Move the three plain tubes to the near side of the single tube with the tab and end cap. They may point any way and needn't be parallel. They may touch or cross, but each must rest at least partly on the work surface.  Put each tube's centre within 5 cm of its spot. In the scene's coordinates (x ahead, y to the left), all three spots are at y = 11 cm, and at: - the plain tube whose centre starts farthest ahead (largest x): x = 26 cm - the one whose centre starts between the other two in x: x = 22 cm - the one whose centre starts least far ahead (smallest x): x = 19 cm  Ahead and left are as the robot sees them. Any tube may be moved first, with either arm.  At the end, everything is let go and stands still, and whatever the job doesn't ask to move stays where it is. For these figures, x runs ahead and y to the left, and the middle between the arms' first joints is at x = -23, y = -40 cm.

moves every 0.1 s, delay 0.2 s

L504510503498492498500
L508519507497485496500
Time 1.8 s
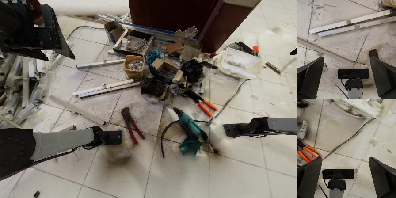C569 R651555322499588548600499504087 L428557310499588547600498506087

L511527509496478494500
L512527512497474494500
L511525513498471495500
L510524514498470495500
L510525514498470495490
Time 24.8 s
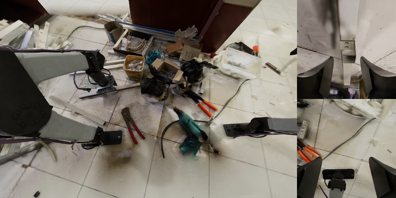C569 R651555322499588548600499504087 L451628316500600500474500597050

L499508498
L499508497
L499507496
L499507496
L499507496
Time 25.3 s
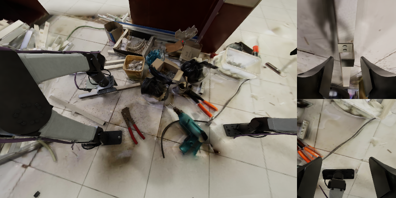C569 R651555322499588548600499504087 L451629316500600501474499597050

L499507496
L499507496
L499507496
L499506496
L499504498
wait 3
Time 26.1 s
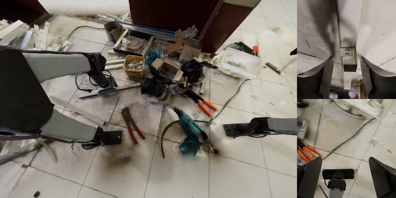C569 R651555322499588548600499504087 L450631315500600499474501597050

hold
L500500500500501500460
L500500500500501500460
L500500500500501500465
L500500499500500500481
L500500499500500500481
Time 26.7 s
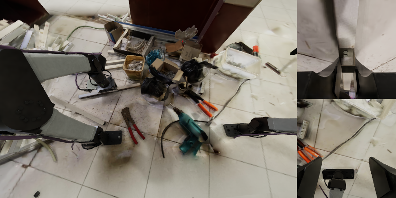C569 R651555322499588548600499504087 L450631316500600499475501597020

L500500499500500500481
L500485499
L501470498
L491459498
L480448500
L467456501502501500490
L457470498
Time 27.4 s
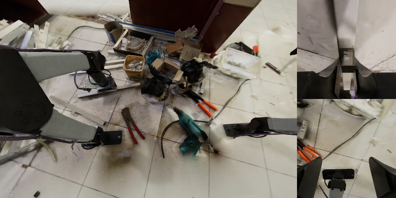C569 R651555322499588548600499504087 L449626316500600499476501597020

L454483495
L469487496499503499490
L471489504499505499490
L469492510499505499490
L462494514499504499490
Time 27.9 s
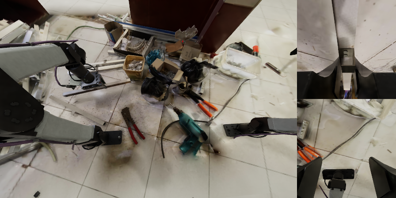C569 R651555322499588548600499504087 L434620317499600500474500597020

L462494521
L469494528499503499490
L475494533499504499490
L484494536499503499490
L491494536499502499490
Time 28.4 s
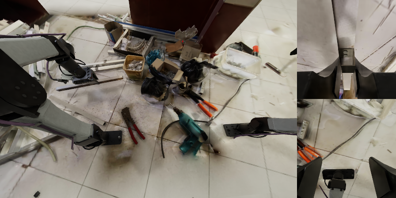C569 R651555322499588548600499504087 L420622328499600500477499597020

L496494537
L499494523
L505499520497501498490
L508502516496500498490
L507504520497500498490
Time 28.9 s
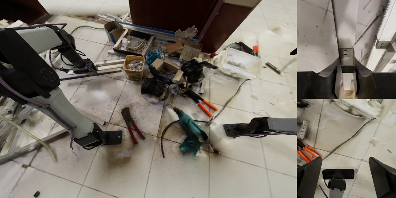C569 R651555322499588548600499504087 L417623342499600502480498598020

L507504518
L505500510498498499490
L503500504498497499490
L501502500499497499490
L500504500499497499490
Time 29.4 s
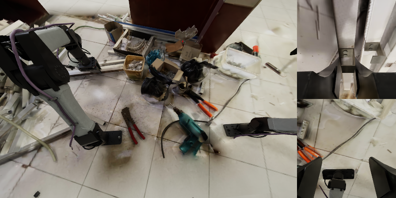C569 R651555322499588548600499504087 L419627349499600500483500599020

L500507500499497499490
L500510500499497499490
L500512500499497499490
L500512501
L500509502
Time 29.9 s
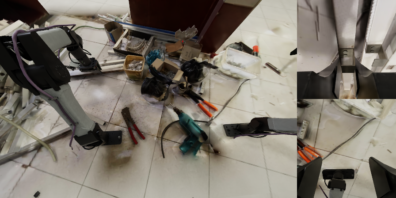C569 R651555322499588548600499504087 L419629349500600499482501598020

L500506502
L500503502
L500502502
L500502501
L500502501
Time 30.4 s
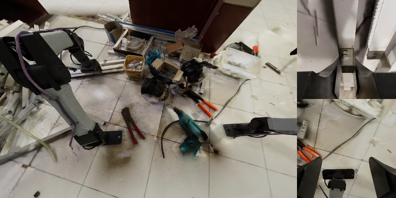C569 R651555322499588548600499504087 L419631349500600499482501598020

hold
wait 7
L500501500500498499514
L500501501500498499513
L500501500500499499512
hold
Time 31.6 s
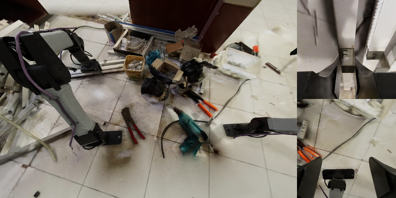C569 R651555322499588548600499504087 L419631349500600499480501598031

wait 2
L500483499
L500466499
L501451498
L501439497
L500445479
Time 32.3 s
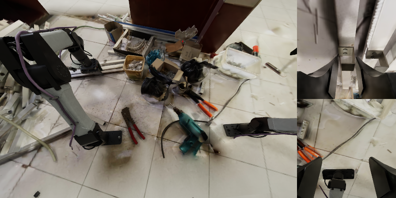C569 R651555322499588548600499504087 L418627351499600500479500598032

L498453462498503499500
L497459452498504499500
L493464449500508500500
L492470450502513500500
L492477450502516500500
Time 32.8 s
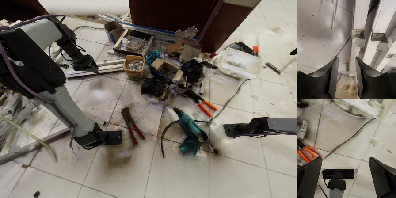C569 R651555322499588548600499504087 L417617341501600497479503598032

L493480466504515501500
L491481470506516502508
L491482468507517502508
L490482460507518502505
L490481470507515502500
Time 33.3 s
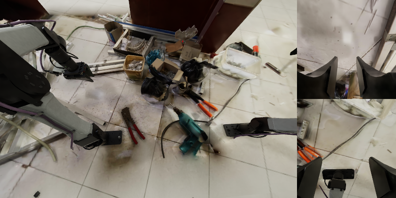C569 R651555322499588548600499504087 L415616324503600493492507599039

L490481471507516503506
L490484469507517503506
L490486459506518502500
L490485468506515502500
L490485469506516503505
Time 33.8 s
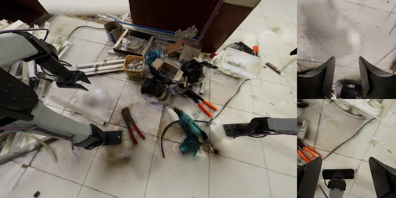C569 R651555322499588548600499504087 L412615310503600494504506600045

L491487467506518503505
L491488459505519502500
L491487468505516503500
L491488468506517503500
L491490465505518503500
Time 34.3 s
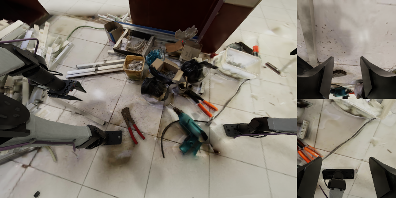C569 R651555322499588548600499504087 L408614294503600495518505598049

L491490461505518503500
L490490467505516503500
L493498478504514504500
L496504486504512503500
L497508490504510503500
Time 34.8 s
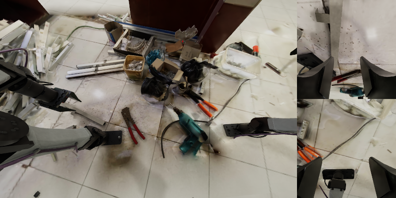C569 R651555322499588548600499504087 L406614281503600496530503595049

L495506493504508504500
L494503496505507505500
L494501497505506505500
L494501497504505505500
L494500497504505504500
